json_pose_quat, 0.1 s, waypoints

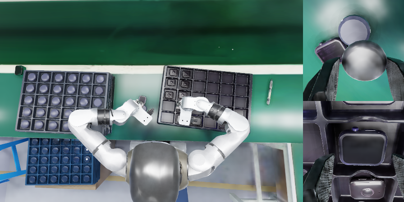R 224 -131 31, 3 -3 -100, 11 99 -3, 53. L 204 97 64, 8 -6 -99, -75 65 -10, 41. Camera 141 -2 838, 13 5 -99, 2 -100 -4
{"right": {"position": [0.224, -0.131, 0.031], "rotation": [0.014, 0.053, 0.998, -0.014], "gripper": 0.053}, "left": {"position": [0.204, 0.097, 0.064], "rotation": [0.023, -0.415, 0.908, -0.045], "gripper": 0.041}}

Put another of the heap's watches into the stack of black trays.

{"right": {"position": [0.231, -0.079, 0.053], "rotation": [0.011, 0.052, 0.999, -0.011], "gripper": 0.048}, "left": {"position": [0.191, 0.131, 0.107], "rotation": [0.007, -0.380, 0.924, -0.035], "gripper": 0.030}}
